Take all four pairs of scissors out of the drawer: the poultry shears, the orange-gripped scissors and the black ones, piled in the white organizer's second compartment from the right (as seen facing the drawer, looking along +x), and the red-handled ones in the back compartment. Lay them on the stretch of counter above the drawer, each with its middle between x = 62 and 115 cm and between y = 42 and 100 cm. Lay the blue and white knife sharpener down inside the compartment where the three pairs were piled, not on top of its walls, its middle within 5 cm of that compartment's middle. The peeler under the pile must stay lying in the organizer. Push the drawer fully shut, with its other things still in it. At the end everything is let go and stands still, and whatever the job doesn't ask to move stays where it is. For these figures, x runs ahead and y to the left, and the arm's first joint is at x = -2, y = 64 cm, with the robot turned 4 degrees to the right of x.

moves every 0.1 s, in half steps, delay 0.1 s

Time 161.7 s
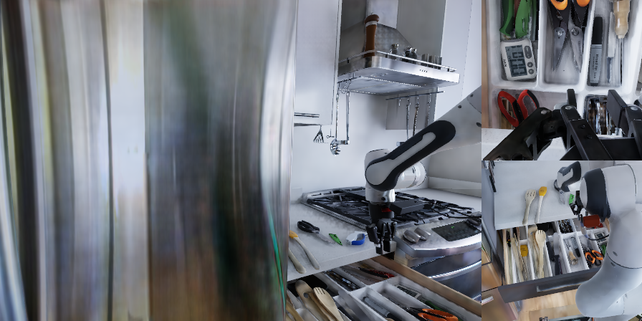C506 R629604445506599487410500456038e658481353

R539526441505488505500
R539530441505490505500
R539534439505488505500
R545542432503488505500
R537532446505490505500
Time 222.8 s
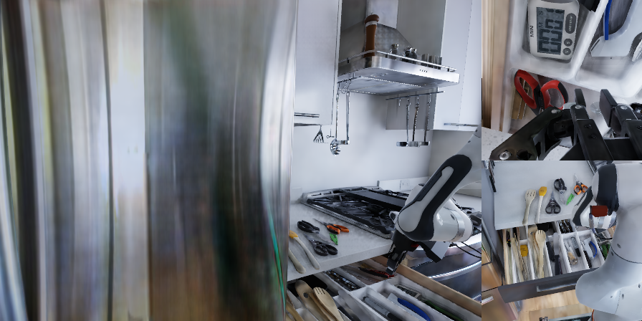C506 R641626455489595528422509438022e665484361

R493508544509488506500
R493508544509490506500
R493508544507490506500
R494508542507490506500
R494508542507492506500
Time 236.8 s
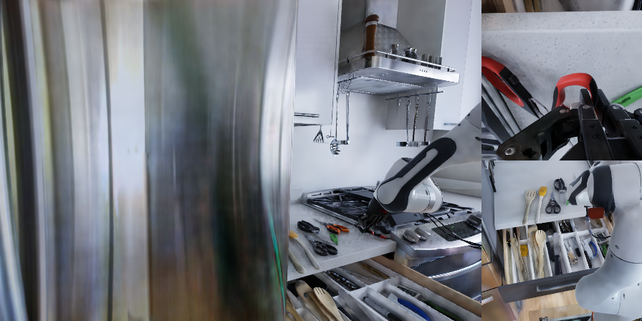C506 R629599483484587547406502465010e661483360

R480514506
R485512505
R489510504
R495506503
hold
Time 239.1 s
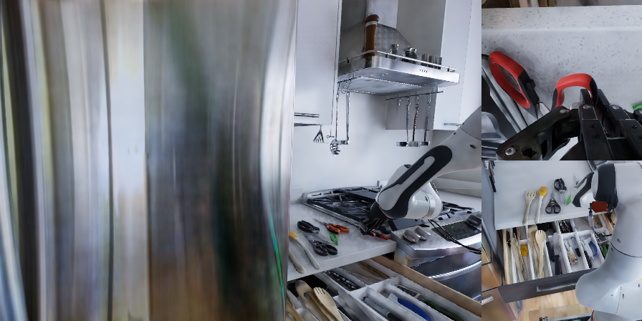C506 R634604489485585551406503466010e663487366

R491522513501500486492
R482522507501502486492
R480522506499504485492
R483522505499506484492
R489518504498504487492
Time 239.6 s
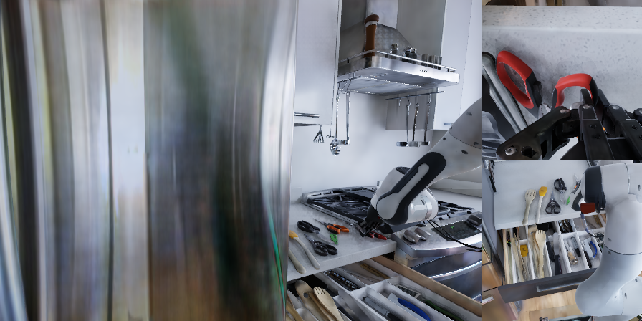C506 R633606490492585552407512466010e656488367

R493516505498504491492
R499512504497502495492
R505510505
R505510503
R504510501
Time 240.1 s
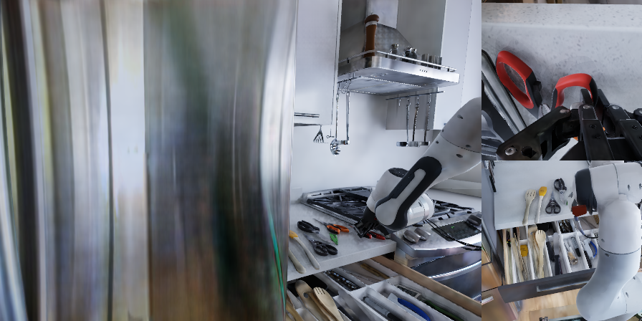C506 R632607490496585552407516468010e651489367

R500510500
R498508500
R496506499
R498506498
R498504498
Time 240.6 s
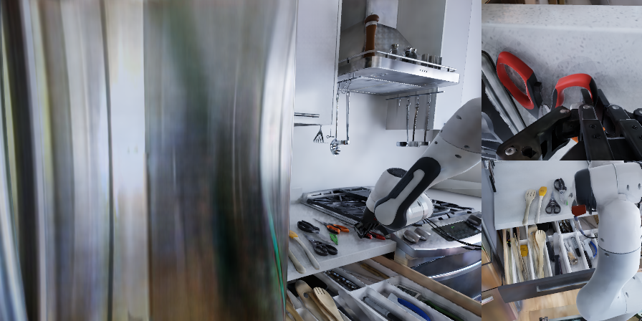C506 R632608491497586551407516468010e651490367

R500504498
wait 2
R500502498500500500516
R500500498500500500516
R500500498500500500515
R500498500500500500507
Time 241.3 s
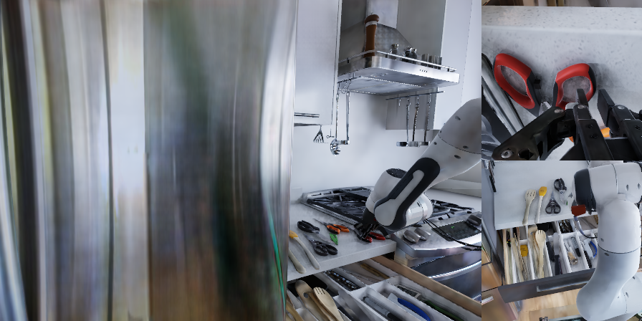C506 R632609491497586551407516468022e651490368

hold
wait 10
R500468488
R500436478
R492428451494500499500
R483430423490500500500
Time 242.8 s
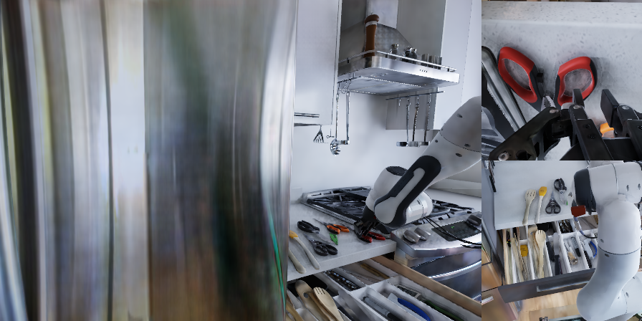C506 R632605491498586551407517468025e651489365

R478446406487500502500
R473470390484500501476
R472488386482500500476
R471498384482500500478
R478500408487498502488
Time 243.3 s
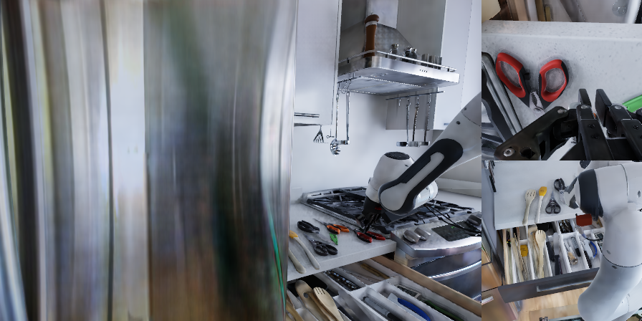C506 R627597477499590543407515466009e655482354

R478500408487498502500
R479502404485500501500
R474500397484500501500
R475498413487500502500
R471496410487498502500
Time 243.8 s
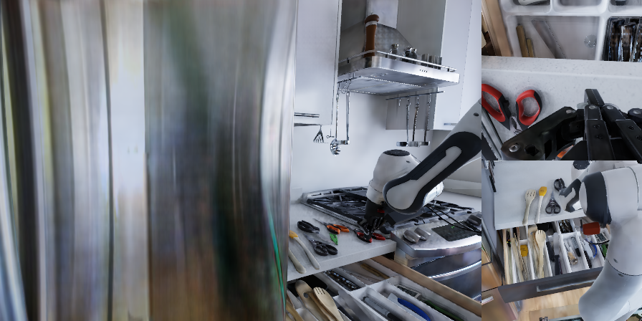C506 R622598462500594534407513465000e658478347

R472496407485498501500
R470498398484498501500
R474496415487498502500
R471496410487500502500
R470498406485500501500
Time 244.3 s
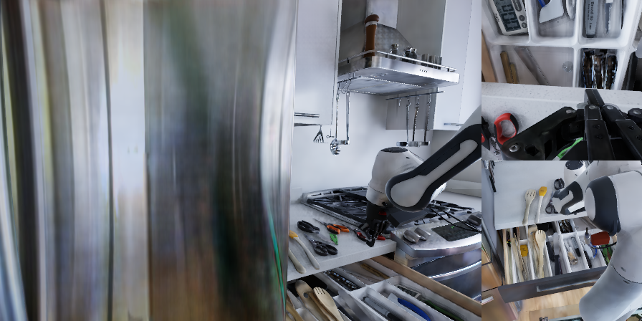C506 R617598448501597525408511463000e662476340

R466500397484500501500
R471498414487500503500
R471498412487500503500
R470498408485502503500
R467498399483502503500
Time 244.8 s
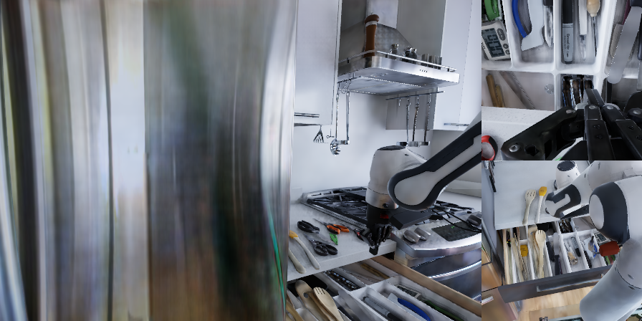C506 R612599434503599516408509461000e664475336

R470498416485502503500
R475500411485500503500
R482502407485500503500
R482504396483500503500
R487502414485502503500
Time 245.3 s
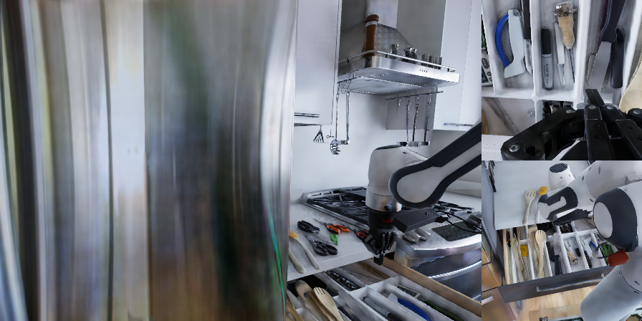C506 R608599419505600506409507460000e667475332

R496504411487502502500
R507506407488502498500
R513510397489502496500
R509508414493502496500
R516508413493502496500
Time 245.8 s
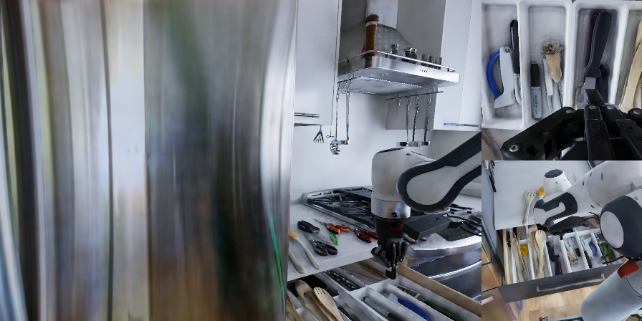C506 R608601404509600497409507459000e670474327

R524510411493502496500
R532514404491502494500
R526510422493502496500
R527510418493500496500
R528512414493502496500
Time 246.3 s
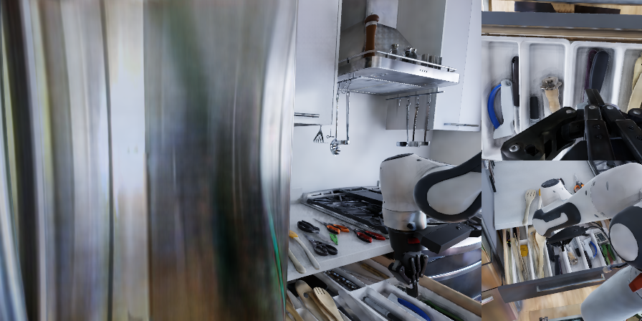C506 R614604390515599492410510458000e674474322

R532514404491502494500
R524512421493502496500
R525512419493502496500
R527512416493502496500
R531514406493502494500
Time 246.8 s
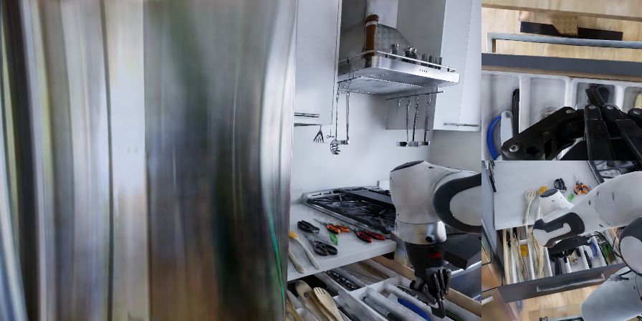C506 R619607376521597486411513457000e678475318

R524512421495502497500
R524522423495502497500
R525534426493502496500
R529546420493502494500
R521538437495502497500
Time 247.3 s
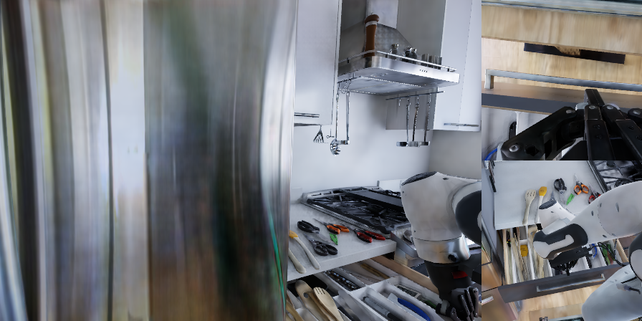C506 R625611363527594481412516455000e682476315

R512554453
R502568470
R496580479503504505500
R496580481
R493562486
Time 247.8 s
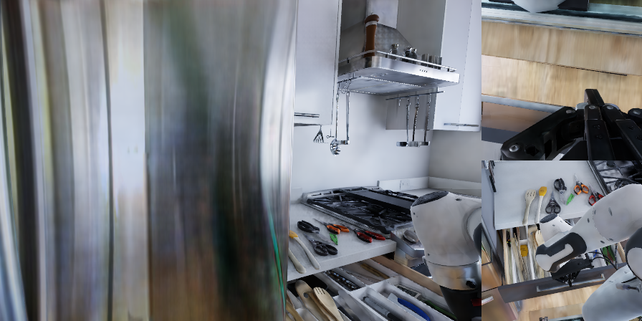C506 R629620356529593479413517455000e679475317

R490554490
R487546493
R487544495
R489540496
R489538494
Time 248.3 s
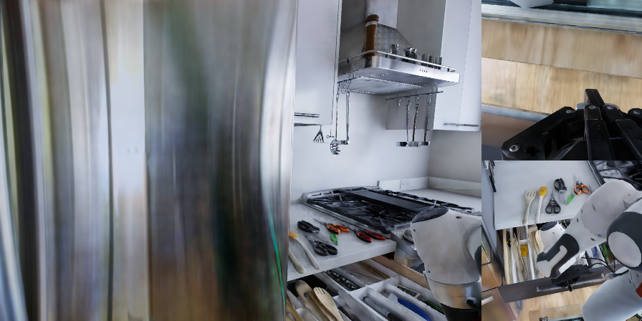C506 R630628355530593479413518455000e671474323

R489534494
R489532494
R489532496501504504500
R489528496501504504500
R491522496501504504500
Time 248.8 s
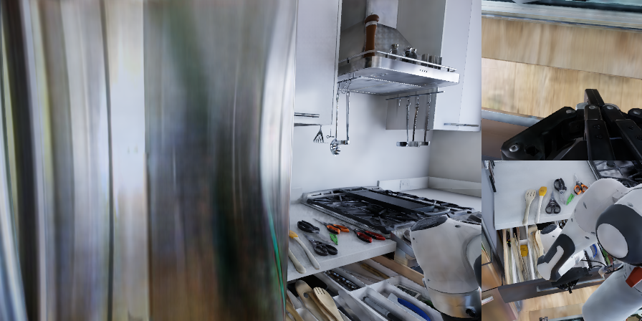C506 R630632354530593478413518455000e666474327

R488516498503504505500
R488512500503504505500
R486510499503504507500
R486508499503502507500
R492508498
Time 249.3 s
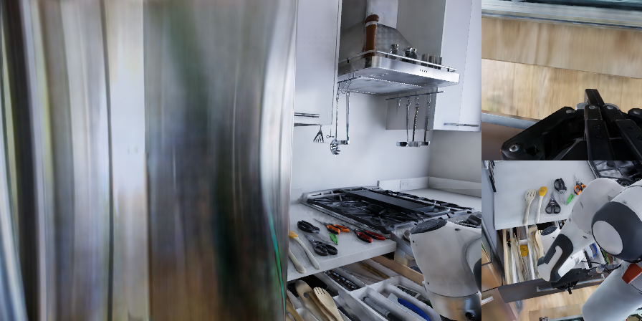C506 R629634354529593478412517455000e664474328

R496506497
R502504498
hold
hold
hold
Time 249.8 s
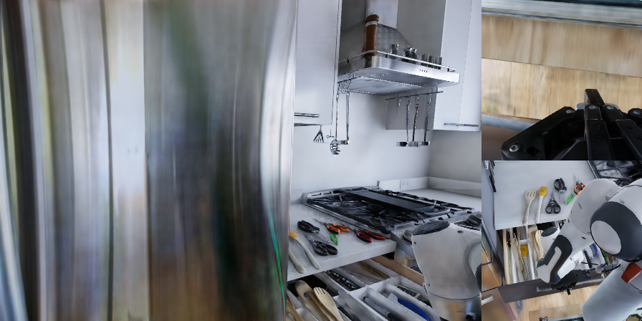C506 R628635354528594479412516456000e663475328

hold
hold
hold
hold
hold
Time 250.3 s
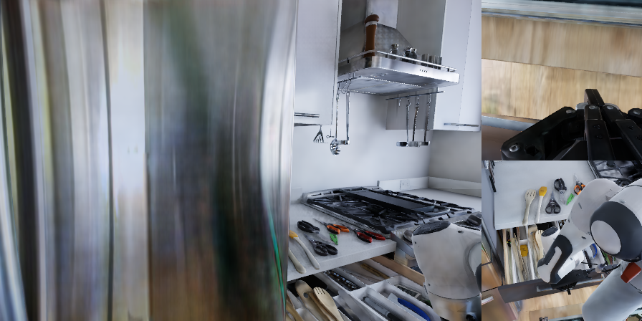C506 R628635354527594479411516456000e663475328

R493498515
R485498532
R475498554504500503500
R467500573505500505500
R464502589509498508500
R456504605514498511500
R455504609516498511500
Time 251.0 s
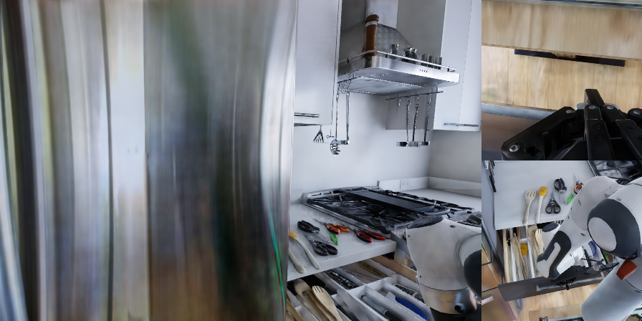C506 R625634360524595481411514457000e662475330

R452504617516498513500
R451504619516498513500
R456504607514498513500
R455504609516498513500
R455504611516498513500
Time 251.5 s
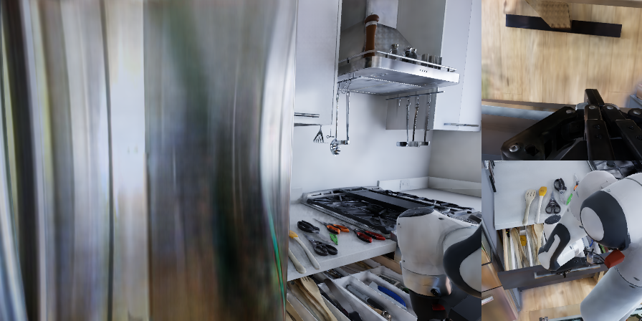C506 R618634376515598489409509459000e658476334

R458504604516496511500
R456504607516496511500
R454504613518496512500
R456504605516498511500
R455504611516498511500
